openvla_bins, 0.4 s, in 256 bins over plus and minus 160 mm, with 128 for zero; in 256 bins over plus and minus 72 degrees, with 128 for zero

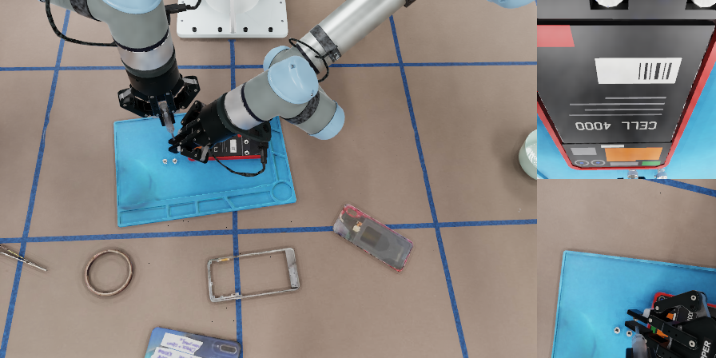R -182 -112 772, -6 41 91, 96 -23 16, 15. L -188 -69 874, -76 30 58, 6 91 -40, 15. Camera 805, 5 -41 -91

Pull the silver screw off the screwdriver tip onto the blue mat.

128 128 128 127 135 144 0 131 126 124 128 128 127 64
